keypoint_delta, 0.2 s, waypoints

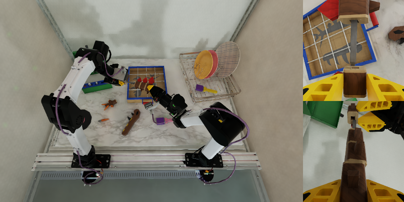R 3 632 449, -74 -13 66, -11 -94 -32, 22. L -144 619 490, 56 82 14, -26 33 -91, 25. Camera 854, 2 86 51, 100 -2 0

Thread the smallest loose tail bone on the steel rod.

R501502500496477492501518506 L502493500509490527496505481
